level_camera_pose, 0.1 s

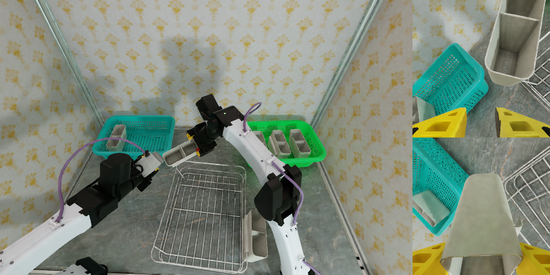R -45 584 527, -47 83 30, 49 53 -69, 51. L -194 575 433, 30 42 85, 69 52 -50, 23. Camera 810, 0 72 70, 100 0 0
R489646382453583530549553431051 L451644358530542585569552450023

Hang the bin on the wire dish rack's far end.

R493647382454585525543546422011 L448645363531540586574547452024
